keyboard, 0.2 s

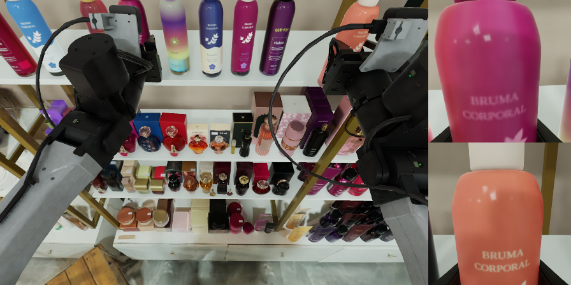R 236 198 376, 0 -14 99, 100 -1 0, 45. L -152 226 446, 0 -9 100, 100 2 0, 46. Camera 616, 0 78 62, 100 0 0

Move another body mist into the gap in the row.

R> x11 L> a11 r3 s38 x11
